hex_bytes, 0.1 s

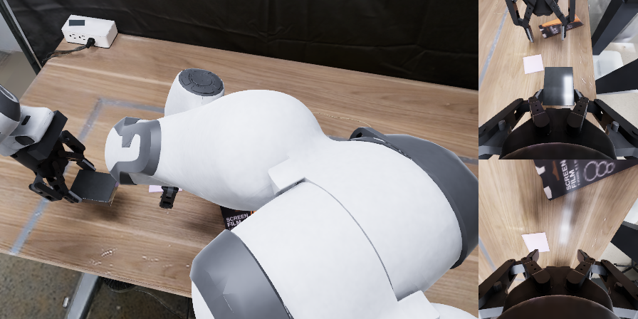R -147 788 491, -28 96 3, -9 1 -100, 85. L -324 770 487, 49 87 -8, -18 1 -98, 65. Camera 879, 0 82 58, 100 0 0

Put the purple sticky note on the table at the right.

7DC7968447F68617D60007577FD7B4800800800B67
